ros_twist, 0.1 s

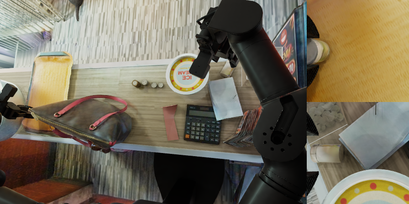R 555 -248 107, -7 -20 -98, 46 86 -21, 56. L 353 732 62, 0 0 -100, -50 -87 0, 42. Camera 306 -204 844, 12 30 -95, 3 -95 -30

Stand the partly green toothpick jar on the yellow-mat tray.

right_twist: {linear: {x: 0.000, y: 0.000, z: 0.000}, angular: {x: 0.00, y: 0.00, z: 0.00}}
right_gripper: {position: 0.055}
left_twist: {linear: {x: -0.005, y: 0.001, z: -0.016}, angular: {x: 0.00, y: 0.00, z: 0.00}}
left_gripper: {position: 0.036}
